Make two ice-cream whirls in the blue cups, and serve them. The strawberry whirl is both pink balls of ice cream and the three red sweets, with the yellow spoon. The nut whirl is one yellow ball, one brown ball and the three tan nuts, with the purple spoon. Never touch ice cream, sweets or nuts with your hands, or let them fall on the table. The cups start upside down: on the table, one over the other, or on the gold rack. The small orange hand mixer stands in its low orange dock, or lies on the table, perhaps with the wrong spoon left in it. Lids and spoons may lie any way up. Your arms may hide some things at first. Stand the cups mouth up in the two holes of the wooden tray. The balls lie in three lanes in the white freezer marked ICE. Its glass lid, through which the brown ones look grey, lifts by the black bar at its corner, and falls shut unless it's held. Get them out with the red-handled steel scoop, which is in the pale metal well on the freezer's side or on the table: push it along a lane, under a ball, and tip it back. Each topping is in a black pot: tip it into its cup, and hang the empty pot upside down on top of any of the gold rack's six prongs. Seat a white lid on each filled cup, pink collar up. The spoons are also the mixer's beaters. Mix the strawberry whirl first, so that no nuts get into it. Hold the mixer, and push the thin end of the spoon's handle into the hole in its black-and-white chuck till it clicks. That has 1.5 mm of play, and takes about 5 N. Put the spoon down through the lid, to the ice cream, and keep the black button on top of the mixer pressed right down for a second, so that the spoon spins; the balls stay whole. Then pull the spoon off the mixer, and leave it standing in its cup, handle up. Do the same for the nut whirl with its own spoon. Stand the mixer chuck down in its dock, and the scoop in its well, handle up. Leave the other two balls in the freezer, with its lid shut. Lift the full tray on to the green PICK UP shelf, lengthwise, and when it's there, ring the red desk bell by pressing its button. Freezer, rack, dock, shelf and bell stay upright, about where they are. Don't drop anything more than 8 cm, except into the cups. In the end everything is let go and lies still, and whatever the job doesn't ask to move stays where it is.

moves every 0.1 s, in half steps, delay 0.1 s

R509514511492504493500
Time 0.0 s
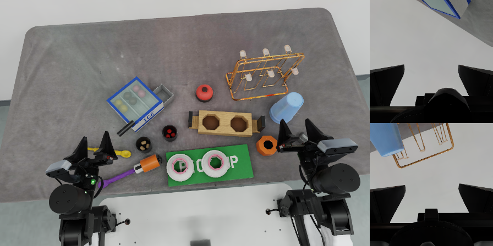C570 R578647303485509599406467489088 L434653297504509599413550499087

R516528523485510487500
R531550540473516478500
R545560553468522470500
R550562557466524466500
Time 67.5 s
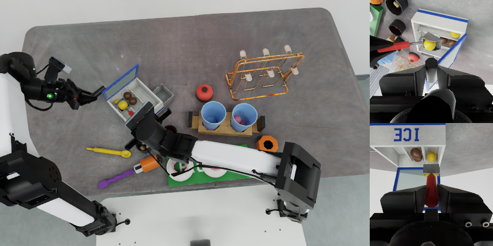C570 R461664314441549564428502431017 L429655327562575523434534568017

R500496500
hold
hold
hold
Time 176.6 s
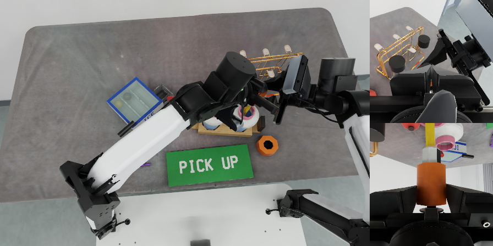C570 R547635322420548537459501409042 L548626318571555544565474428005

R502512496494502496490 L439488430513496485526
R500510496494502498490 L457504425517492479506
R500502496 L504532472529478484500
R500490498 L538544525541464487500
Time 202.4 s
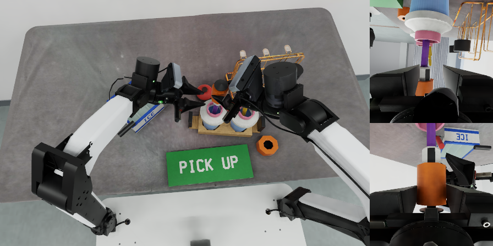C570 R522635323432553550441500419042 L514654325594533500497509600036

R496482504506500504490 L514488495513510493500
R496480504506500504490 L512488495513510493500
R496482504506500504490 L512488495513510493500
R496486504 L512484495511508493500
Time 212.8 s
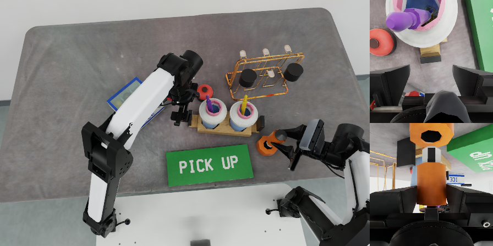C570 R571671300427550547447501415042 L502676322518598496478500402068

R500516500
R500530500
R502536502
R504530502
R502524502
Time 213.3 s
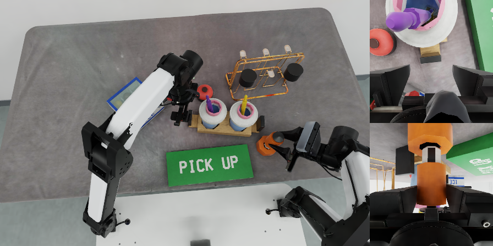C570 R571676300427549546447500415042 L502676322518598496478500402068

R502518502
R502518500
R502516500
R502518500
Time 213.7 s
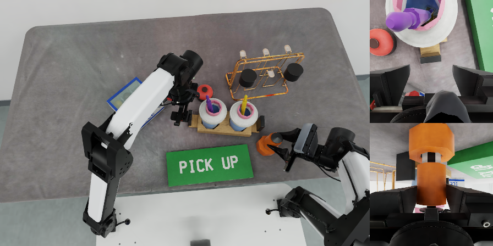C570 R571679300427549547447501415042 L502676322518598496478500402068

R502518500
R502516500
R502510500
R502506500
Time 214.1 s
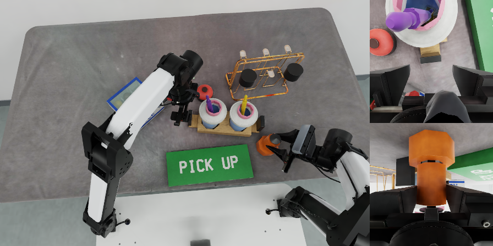C570 R571682300427549547447501415042 L502676322518598496478500402068

hold
hold
hold
hold
R500502498498500498518
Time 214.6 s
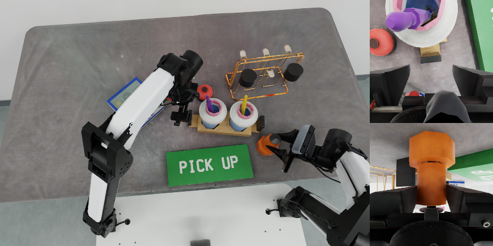C570 R571682300427549547447501415042 L502676322518598496478500402068

R500502498498500498518
R502504498498500498513
R502504498
hold
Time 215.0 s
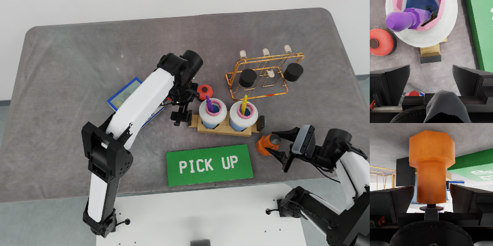C570 R571682300427549547447501415059 L502676322518598496478500402068

hold
hold
R519490489 L502500500501500508500
R537478480 L506498500503500514500
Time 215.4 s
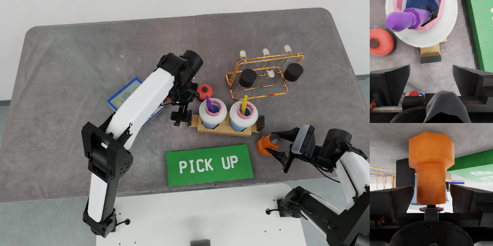C570 R572682300427550547446501416059 L502676322517598496478500402068

R553466488494484496507 L508498499505498518500
R558458500491468491507 L508496499505498520500
R541472539489452483500 L502496500503496514500
R521488570485442479500 L496498498500498506500
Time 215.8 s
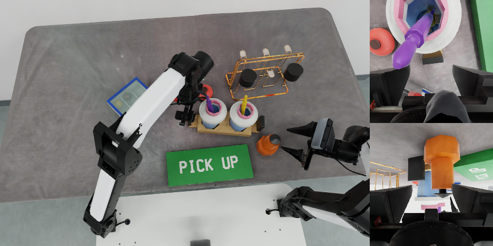C570 R583676302425555536456500410065 L504676323506600499477501403068

R491504580488440471500 L496498500
R467512572490444467500
R451508545494456468500
R448504523500468470500
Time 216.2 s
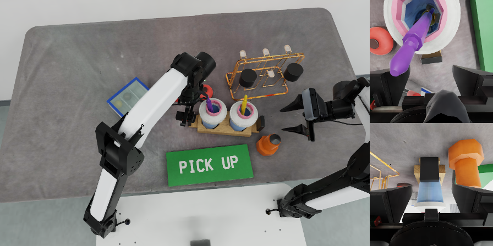C570 R579675317430571505494501400065 L504676322505600499477500403068

R471502508499484482500
R492502503498496494500
hold
hold
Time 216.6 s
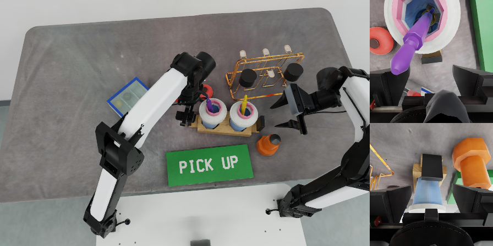C570 R574675319437578498505501400065 L504676322505600499477500403068

hold
R490514499 L500516500
R480526499 L502532500
R474530498 L504536502
R478526503 L506528504
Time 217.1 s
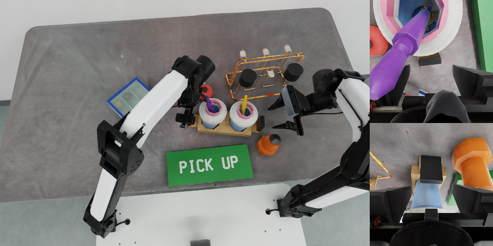C570 R572679319437578497505500400065 L503681322503600497477498403068

R480520503 L504520502
R486514503 L504512502
R486512501 L504508502
R486512501 L504508502
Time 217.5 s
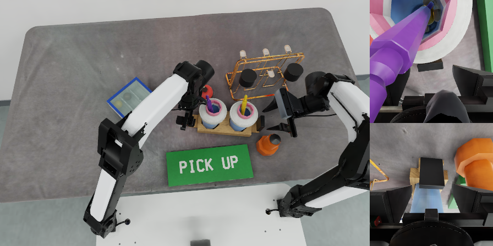C570 R569682319438578497505500400065 L503685322504600498478499403068

R484512499 L504510502
R486510501 L504510502
R486510501 L504512500
R488508501 L502508500
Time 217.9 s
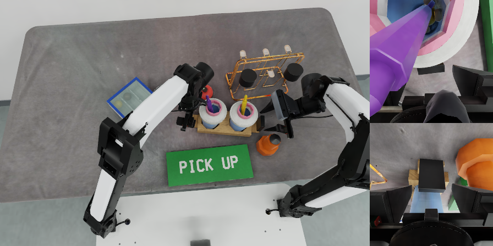C570 R567685319438578497505500400065 L504688322504600498478499403068

R490504499502500502460 L502502502502498498460
R492500499502500502460 L504498502502500498460
R494498502500500502474 L502496500502500498472
R494498502500500504481 L502496500502500500482
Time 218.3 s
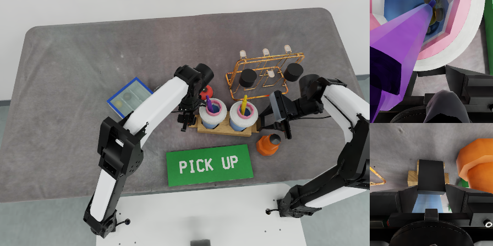C570 R566686319438579497505500400045 L504689322504600498478499402045

R494498502500500504481 L502496500502500500482
R496498502500500502481 L502496500502500500482
R496498502
R496498502
R496498502
R496498500
R496498500
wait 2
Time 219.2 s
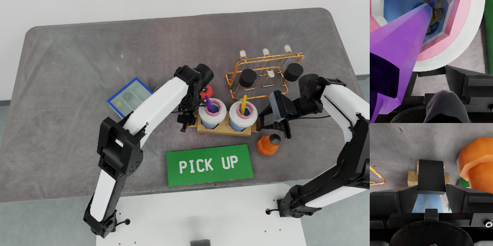C570 R566686319438579497505501400045 L503689322503600499478499402045

hold
R498478500 L502478500
R498456498 L502458500
R500440496 L502442498
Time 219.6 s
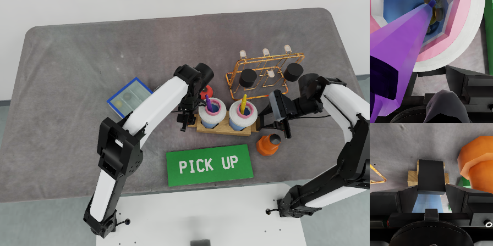C570 R566684319438578498505501400045 L503687322503600499478500402045

R500436494 L502438494
R491448477496498502490 L494450472496498498490
R487460461496496502490 L487466451496496498490
R480478447496492500490 L482484435496494498490
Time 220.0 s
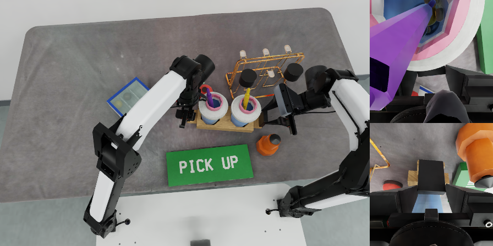C570 R565674318437578498506502400045 L502676320503600501480501402045

R478490444498492500490 L481496431498492498490
R478496444498492500490 L481502429498492498490
R478496446498492500490 L483502431498492498490
R477496448500492500490 L483502431498492498490
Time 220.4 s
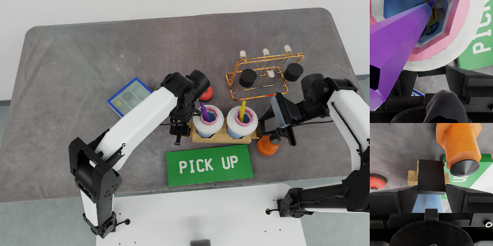C570 R560672308438578493512501401045 L497675306503600500485500401045

R476496446500492500490 L483502431498492498490
R475496448500492500490 L481500431500492498490
R475498448500492500490 L481500431500490498490
R475498448500492500490 L482502433500490498490
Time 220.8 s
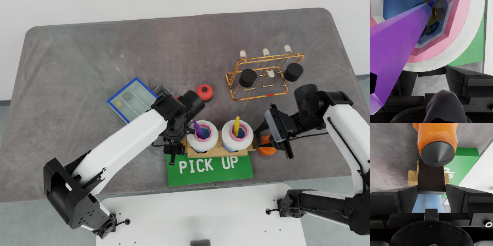C570 R555672297438578489518501402045 L492675292503600500491500400045

R477498452500492500490 L484500437498492496490
R484498471 L491500461500494496490
R488502475500496502490 L494504468
R488506475 L494508468500496498490
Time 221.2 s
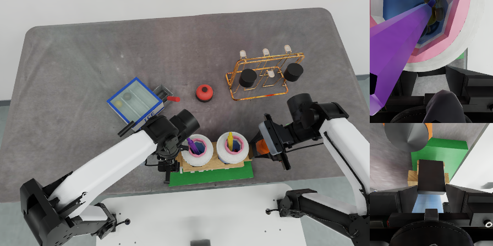C570 R551672289439578486522500403045 L489675281503600500496500400045

R488504475500496500490 L494506470
R491510485 L499514484
R496516494 L502520494
R498516498 L504520500
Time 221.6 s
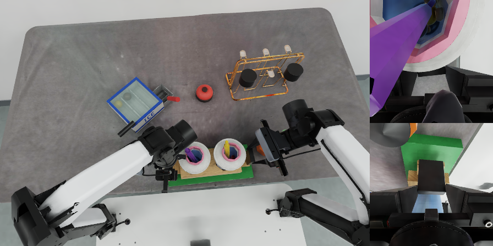C570 R549674285439578485524500403045 L487677276503600499498499400045

R500508502 L506510502
R500508502 L506510502
R500510502 L506512502
R500514500 L506516502
